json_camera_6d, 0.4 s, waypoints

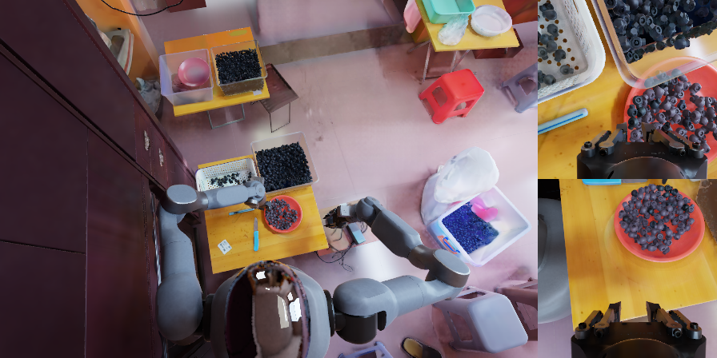R 273 212 1361, -42 31 85, 0 -94 34, 33. L -16 159 1432, 17 37 91, 98 7 -21, 21. Camera 1459, -1 -35 -94
{"right": {"position": [0.273, 0.212, 1.361], "rotation": [-0.908, -0.138, -0.395, -0.004, -0.941, 0.338], "gripper": 0.033}, "left": {"position": [-0.016, 0.159, 1.432], "rotation": [0.138, -0.928, 0.345, 0.975, 0.067, -0.210], "gripper": 0.021}}

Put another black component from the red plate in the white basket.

{"right": {"position": [0.273, 0.212, 1.361], "rotation": [-0.908, -0.138, -0.395, -0.004, -0.941, 0.338], "gripper": 0.034}, "left": {"position": [-0.013, 0.166, 1.451], "rotation": [0.139, -0.928, 0.345, 0.976, 0.069, -0.208], "gripper": 0.020}}
